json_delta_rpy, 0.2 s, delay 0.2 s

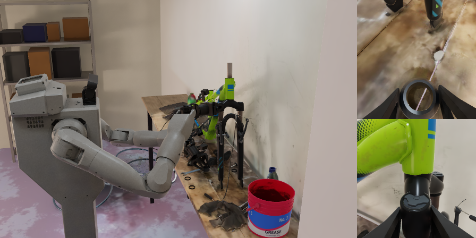R 764 69 416, 93 36 -3, 36 -91 22, 35. L 702 110 41, 43 -69 -58, -84 -54 2, 47. Base. Camera 206 -1832 1067, 16 93 -34, 98 -17 0

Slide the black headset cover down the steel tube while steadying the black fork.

{"right": {"grip": 0.31}, "left": {"position": {"x": -13.3, "y": 27.7, "z": 38.8}, "rotation": {"roll": -1.5, "pitch": -1.1, "yaw": 3.4}, "grip": 0.44}}
